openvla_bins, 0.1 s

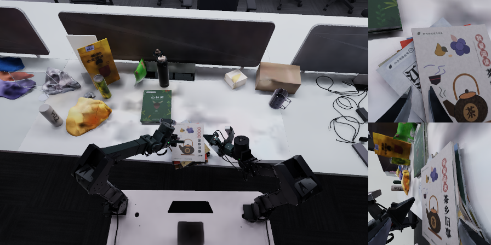R 116 90 991, -74 -29 61, 42 52 75, 86. L -63 77 1025, 25 -9 96, 97 10 -24, 22. Camera 978, 1 -54 -84

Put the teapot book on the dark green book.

129 129 128 128 127 128 251 129 129 128 128 127 128 63
